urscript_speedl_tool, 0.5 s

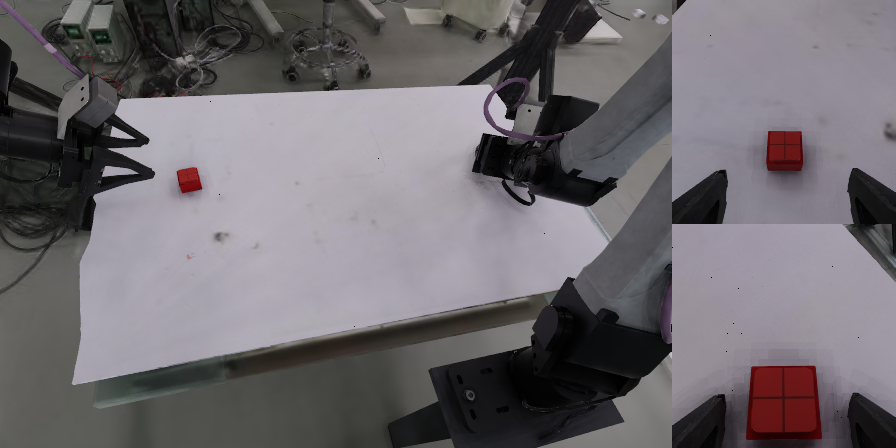R 355 447 493, 11 59 80, 99 0 -13, 62. L -233 382 359, 80 51 31, 37 -2 -93, 63. Camera 460, 9 82 57, 99 -11 0

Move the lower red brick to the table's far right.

speedl(in_tool([0.036, 0.001, -0.073, 0.00, -0.01, 0.00]), a=5) # right
rq_move(76) # right
speedl(in_tool([-0.001, -0.001, 0.000, 0.00, -0.01, 0.00]), a=5) # left
rq_move(76) # left
